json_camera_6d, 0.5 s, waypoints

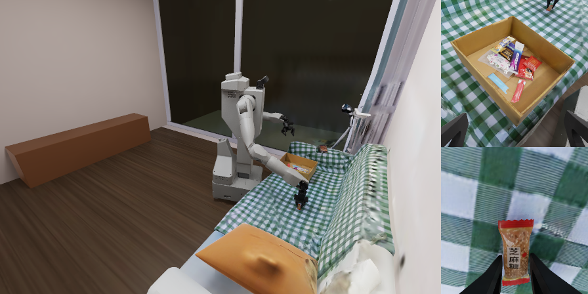R 629 478 1654, -1 90 43, 94 16 -31, 26. L 735 -127 2203, 10 86 -49, -98 0 -21, 89. Base. Camera 1154, 0 -90 -43
{"right": {"position": [0.629, 0.478, 1.654], "rotation": [0.350, -0.397, 0.848, 0.937, 0.157, -0.313], "gripper": 0.026}, "left": {"position": [0.735, -0.127, 2.203], "rotation": [0.180, -0.503, -0.845, -0.978, -0.002, -0.208], "gripper": 0.089}, "base": [0.000, 0.000, 0.000]}

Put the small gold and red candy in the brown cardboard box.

{"right": {"position": [0.636, 0.417, 1.645], "rotation": [0.308, -0.415, 0.856, 0.951, 0.128, -0.281], "gripper": 0.021}, "left": {"position": [0.735, -0.127, 2.203], "rotation": [0.181, -0.503, -0.845, -0.978, -0.003, -0.208], "gripper": 0.089}, "base": [0.000, 0.000, 0.000]}
